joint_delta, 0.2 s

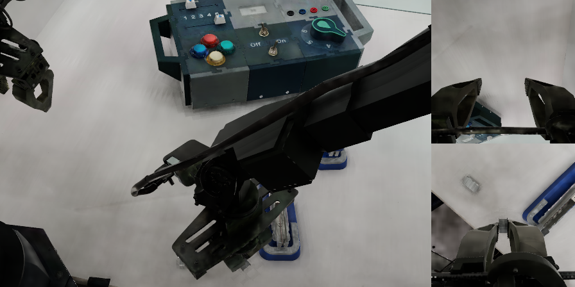R joints 70 21 29 -2 44 27, 108 29 49, -1 -8 -100, 70 -71 5, 11. L joints 15 -17 50 -8 47 40, 253 338 163, 18 -5 -98, 33 94 2, 68. Camera -104 37 567, 60 7 -80, 11 -99 0

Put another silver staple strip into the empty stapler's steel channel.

R458473488499555664495
